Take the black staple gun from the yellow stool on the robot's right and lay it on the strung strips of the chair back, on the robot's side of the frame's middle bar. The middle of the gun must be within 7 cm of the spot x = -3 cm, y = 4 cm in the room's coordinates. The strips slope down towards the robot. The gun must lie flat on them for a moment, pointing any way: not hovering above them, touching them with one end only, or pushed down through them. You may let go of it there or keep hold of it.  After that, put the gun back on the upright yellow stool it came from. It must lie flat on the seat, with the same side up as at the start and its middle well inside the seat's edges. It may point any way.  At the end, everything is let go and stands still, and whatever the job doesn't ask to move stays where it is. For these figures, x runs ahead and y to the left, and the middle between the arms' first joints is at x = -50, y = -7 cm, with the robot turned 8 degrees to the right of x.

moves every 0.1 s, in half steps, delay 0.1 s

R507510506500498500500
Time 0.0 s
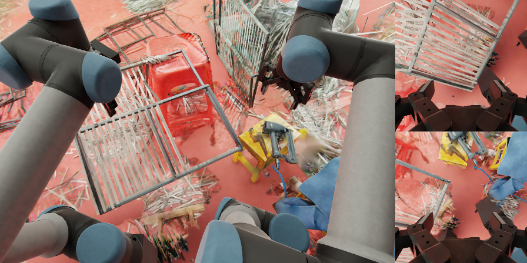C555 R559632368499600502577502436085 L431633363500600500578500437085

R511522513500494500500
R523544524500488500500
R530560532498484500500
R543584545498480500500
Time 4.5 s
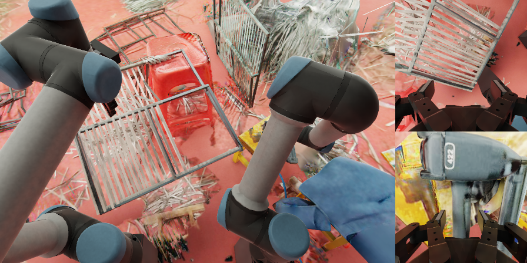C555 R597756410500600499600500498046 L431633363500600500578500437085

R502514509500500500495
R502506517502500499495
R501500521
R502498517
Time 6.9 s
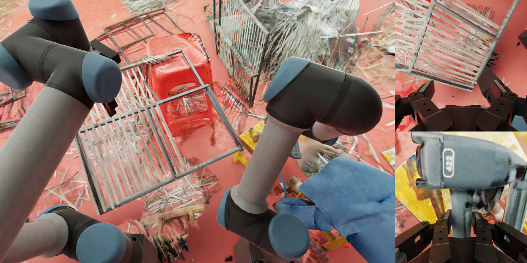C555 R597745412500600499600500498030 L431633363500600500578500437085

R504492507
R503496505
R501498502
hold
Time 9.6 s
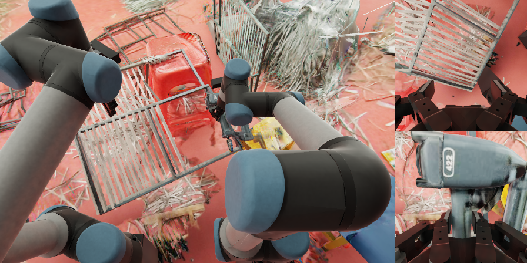C555 R522694400493599514597503525030 L431633363500600500578500437085

R356492476504492501490
R355492478504494501490
R357492479503494503490
R355494478502494500490
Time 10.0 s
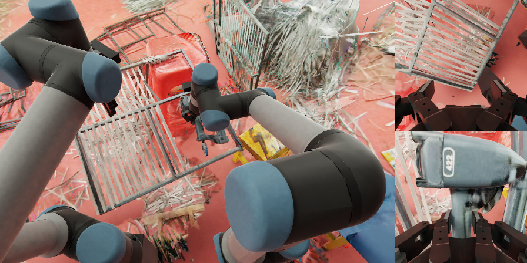C555 R497692395492598516596503529030 L431633363500600500578500437085

R356494476502494500490
R356492476504494501490
R358498477504494501490
R358504477504494501490
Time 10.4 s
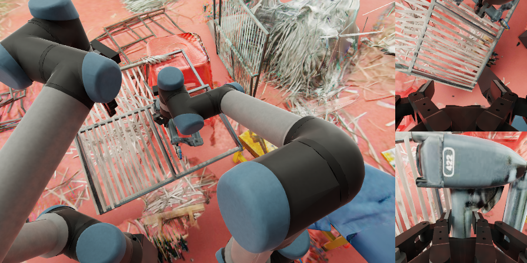C555 R471691391490598518595503532030 L431633363500600500578500437085

R374520479502494500490
R392532479502496500490
R422546484
R440552486
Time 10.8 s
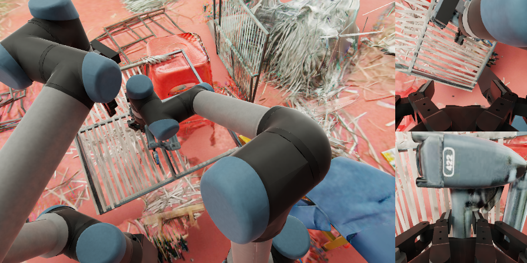C555 R450694386489598519593503535030 L431633363500600500578500437085

R465548490
R479540495
R492530498
R496530499
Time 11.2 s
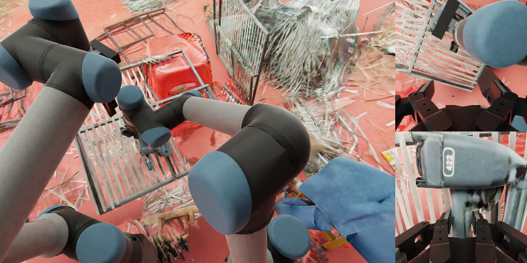C555 R443701385489597520593503535030 L431633363500600500578500437085

R500520498
R500512500
R500506500
R500506498
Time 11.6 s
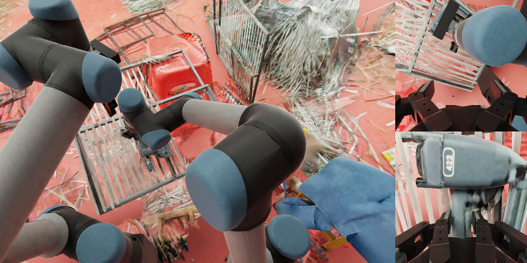C555 R443704385489597520593503535030 L431633363500600500578500437085

R500506500
R500506500
R500504500
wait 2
R500504500
R500506500
R500506500
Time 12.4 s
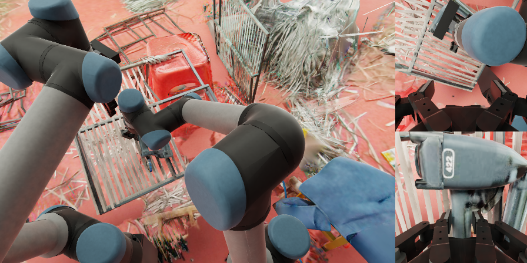C555 R443705385489598519593503535030 L431633363500600500578500437085

R500504500
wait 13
R500488500
R502474500
R519446508
R533428516
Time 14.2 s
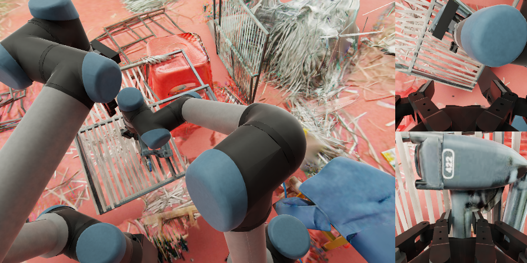C555 R443703385490598519593503535030 L431633363500600500578500437085

R573422529500506502490
R602430536498512501490
R632456543496518501490
R637476544496518501490
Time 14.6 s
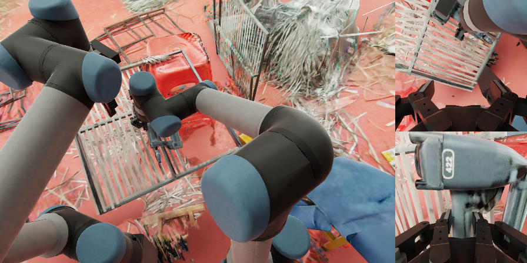C555 R457691390491598518595503531030 L431633363500600500578500437085

R644498544496518501490
R644502542496518501490
R645506540494518501490
R643504540494518501490
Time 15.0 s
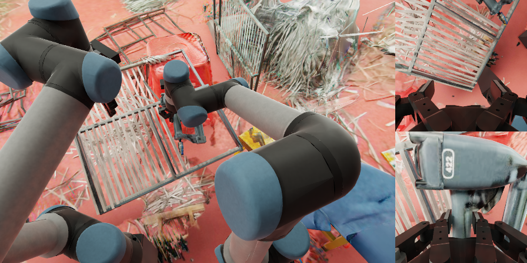C555 R482691398492598516598504520030 L431633363500600500578500437085

R642506541494518501490
R643506540496520499490
R643506540496520499490
R643506540496518501490
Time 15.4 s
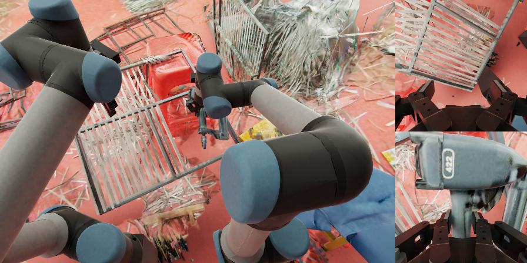C555 R508692405494599513600505508030 L431633363500600500578500437085

R643506540494518501490
R643508540494518501490
R643510540494520499490
R642512541494518501490
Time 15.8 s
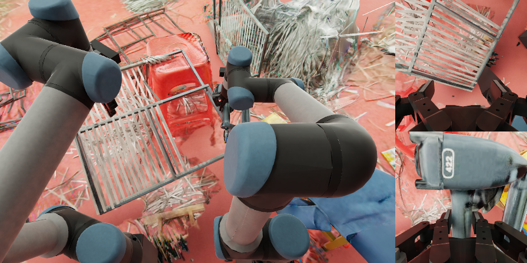C555 R533694412496599509600505496030 L431633363500600500578500437085

R640520543494520501490
R640528543494520501490
R634546544494522499490
R630558543494522499490
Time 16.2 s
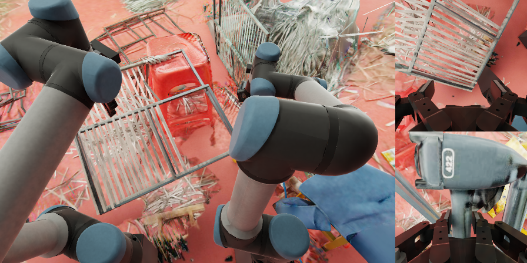C555 R559699420497600506598504483030 L431633363500600500578500437085

R618578542492528500490
R610590538490534500490
R591608534488542499490
R579618531488544499490
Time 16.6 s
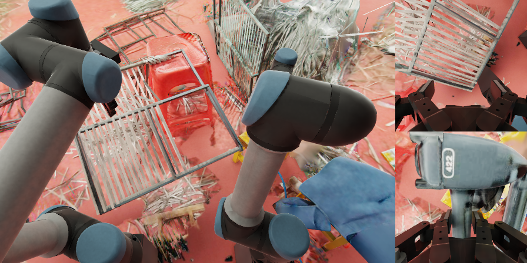C555 R579714427498600500594502465030 L431633363500600500578500437085

R560626526488542499490
R550628524488538499490
R531614516492530498490
R522600511494522499490
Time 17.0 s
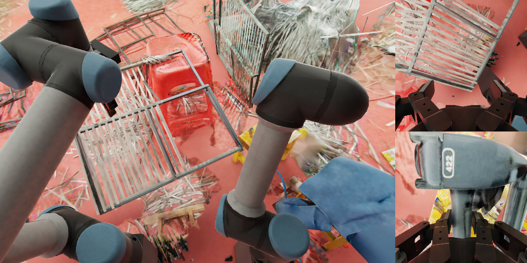C555 R589736431497600492582498443030 L431633363500600500578500437085

R513584507498510500490
R509580504
R505560503
R504544501
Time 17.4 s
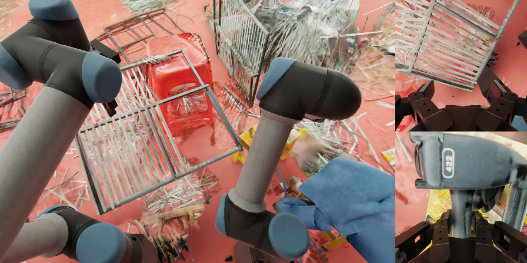C555 R591752432497600491578497438030 L431633363500600500578500437085

R502528500
R502524500
R500514500
R502506500
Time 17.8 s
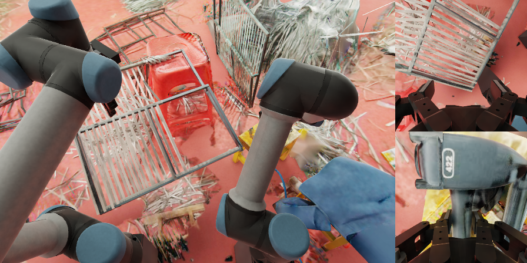C555 R592758432497600491578497438030 L431633363500600500578500437085

R502500500500500500514
R500500500500500500509
R500500500500500500509
hold
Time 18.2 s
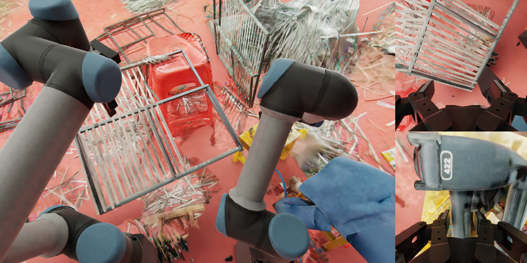C555 R592758432497600491578497438038 L431633363500600500578500437085

hold
hold
hold
R497488497
R495476495
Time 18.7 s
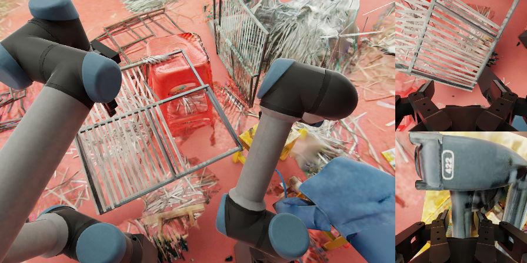C555 R592758432497600491578497438039 L431633363500600500578500437085

R494450492500500500505
R492434490500500500505
R492410492500500500525
R495398495500500500520
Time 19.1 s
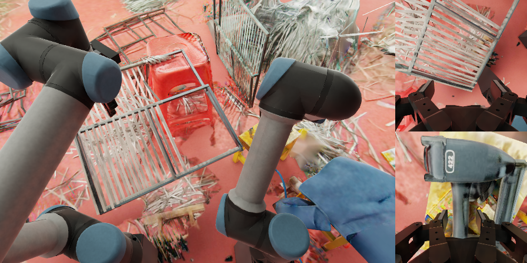C555 R591749431497600491578497438044 L431633363500600500578500437085

R497402497500500500533
R499412498500500500520
R498436500500500500521
R500450500500500500509
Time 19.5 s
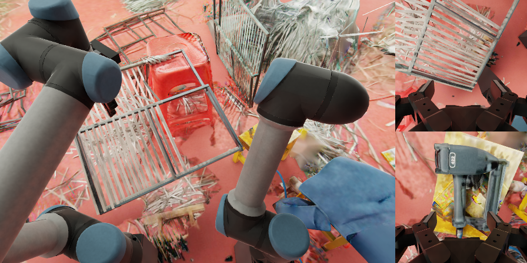C555 R591733430497600491578497438077 L431633363500600500578500437085

R500474502500500500506
R500488500
hold
hold
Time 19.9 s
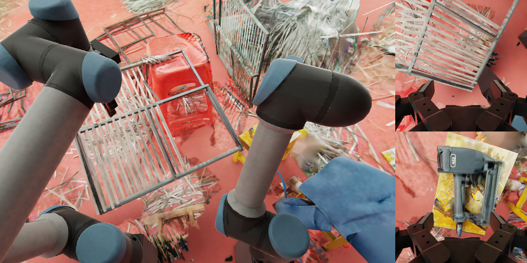C555 R591728431497600491578497438085 L431633363500600500578500437085

hold
hold
hold
hold
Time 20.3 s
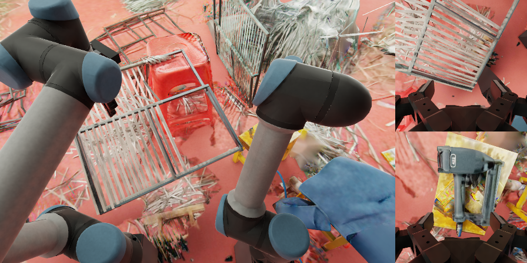C555 R591728431497600491578497438085 L431633363500600500578500437085

hold
hold
hold
hold
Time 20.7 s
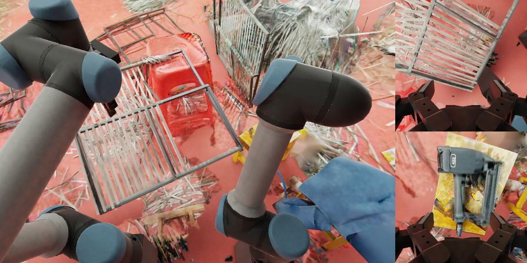C555 R591728431497600491578497438085 L431633363500600500578500437085

hold
hold
hold
hold
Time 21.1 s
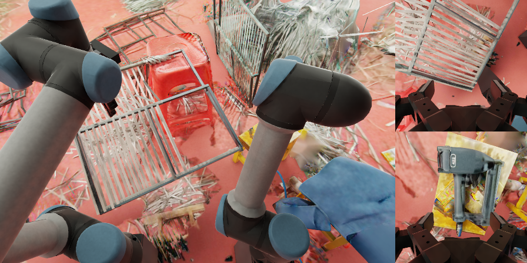C555 R591728431497600491578497438085 L431633363500600500578500437085

done
